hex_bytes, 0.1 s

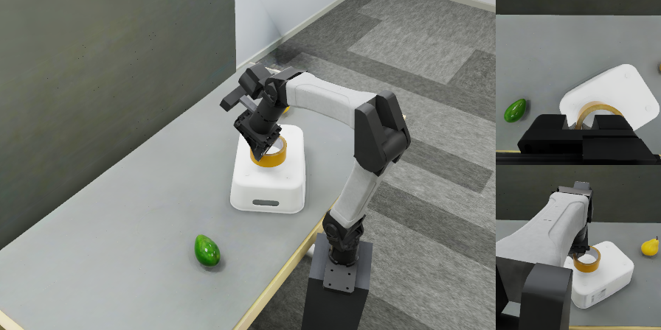R 32 823 925, -35 90 24, 57 0 82, 10. Camera 979, 0 68 74, 100 0 0

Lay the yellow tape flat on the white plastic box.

800800800800800800FFF
